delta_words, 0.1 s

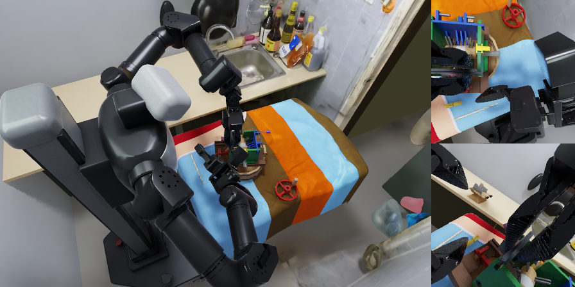R -49 965 645, -33 39 86, 65 75 -9, 92. L 66 937 648, 2 96 -26, -100 1 -5, 10. Camera 1146, 0 82 57, 100 0 0

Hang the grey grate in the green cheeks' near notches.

R right 0 L down 13 tipaway 0 close 10
